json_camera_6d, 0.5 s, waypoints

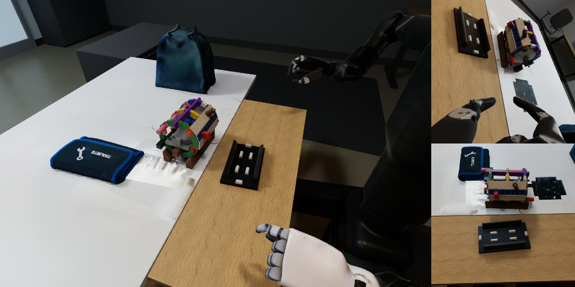R 267 -230 885, -79 61 -4, -60 -79 -12, 22, tips 9 93 176, 9 136 188, -6 89 119, -24 94 123, -44 99 121. L 87 163 459, -58 1 81, -67 -58 -47, 22, tips -13 103 175, -12 149 179, 3 103 116, 23 104 115, 41 111 118. Camera 570, 0 -77 -63
{"right": {"position": [0.267, -0.230, 0.885], "rotation": [0.105, 0.073, -0.992, -0.601, -0.790, -0.122], "gripper": 0.022, "thumb": [0.009, 0.093, 0.176], "index": [0.009, 0.136, 0.188], "middle": [-0.006, 0.089, 0.119], "ring": [-0.024, 0.094, 0.123], "little": [-0.044, 0.099, 0.121]}, "left": {"position": [0.087, 0.163, 0.459], "rotation": [-0.462, 0.817, -0.344, -0.668, -0.576, -0.472], "gripper": 0.022, "thumb": [-0.013, 0.103, 0.175], "index": [-0.012, 0.149, 0.179], "middle": [0.003, 0.103, 0.116], "ring": [0.023, 0.104, 0.115], "little": [0.041, 0.111, 0.118]}}

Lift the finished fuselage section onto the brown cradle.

{"right": {"position": [0.269, -0.229, 0.887], "rotation": [0.101, 0.068, -0.992, -0.608, -0.786, -0.116], "gripper": 0.026, "thumb": [0.009, 0.093, 0.176], "index": [0.009, 0.135, 0.188], "middle": [-0.006, 0.089, 0.119], "ring": [-0.024, 0.094, 0.123], "little": [-0.044, 0.099, 0.121]}, "left": {"position": [0.097, 0.181, 0.446], "rotation": [-0.385, 0.874, -0.296, -0.704, -0.485, -0.518], "gripper": 0.027, "thumb": [-0.013, 0.104, 0.175], "index": [-0.012, 0.149, 0.179], "middle": [0.003, 0.103, 0.116], "ring": [0.023, 0.104, 0.115], "little": [0.041, 0.111, 0.118]}}
